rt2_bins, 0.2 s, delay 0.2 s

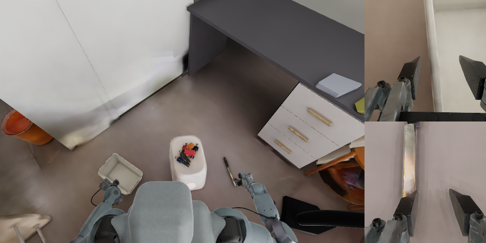R 337 -483 27, 47 15 -87, 31 -95 0, 39. L 292 442 105, 40 32 -86, 78 -62 13, 47. Camera -6 -44 1542, 49 -1 -87, -1 -100 1

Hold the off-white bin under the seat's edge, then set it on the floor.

0 138 137 131 129 127 126 160 128 128 128 128 128 128 140
